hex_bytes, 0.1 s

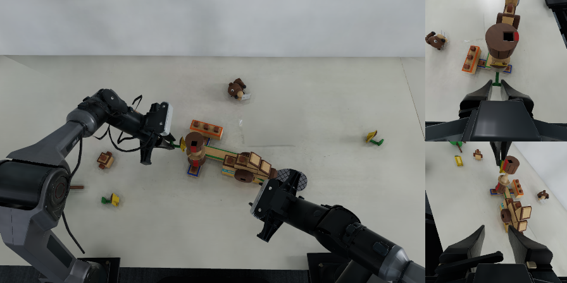R 109 699 177, -47 76 46, 48 -22 85, 45. L -117 737 332, 55 84 -3, -9 3 -100, 15. Camera 849, 0 91 42, 100 0 0

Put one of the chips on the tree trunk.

8008008008008008008C37FC802806800800800FFF
